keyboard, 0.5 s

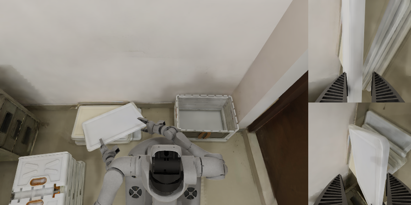R -136 1370 614, -71 55 44, 22 77 -60, 99. L -460 1472 492, -46 54 70, 26 84 -47, 57. Camera 1725, -1 86 51, 100 2 0

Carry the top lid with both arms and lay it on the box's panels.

L> d3 r8 s1 k1 q1 l1 x35
